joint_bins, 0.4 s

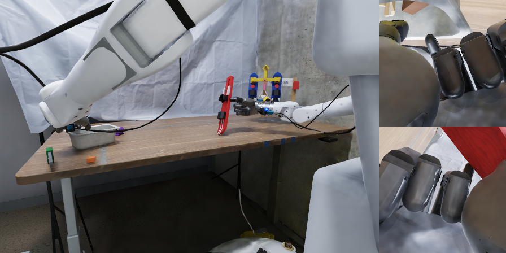R joints -60 -22 -14 -81 16 25 25, 501 -45 151, -7 99 -9, -97 -5 25, 50, tips -75 -136 221, -74 -198 222, -31 -144 124, -10 -148 122, 4 -150 111. L joints 69 47 -11 -67 18 -20 7, 508 585 72, 55 -33 -77, 65 74 16, 24, tips -50 144 225, -48 177 225, -23 143 133, -3 147 129, 11 154 117. Camera -321 512 228, 90 -39 -20, -40 -92 0

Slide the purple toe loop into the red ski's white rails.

128 128 128 128 128 128 128 10 128 128 128 128 128 128 128 128 128 128 128 128 128 128 128 136 131 121 111 123 140 120 72 128 128 128 128 128 128 128 128 128 128 128 128 128 128 128
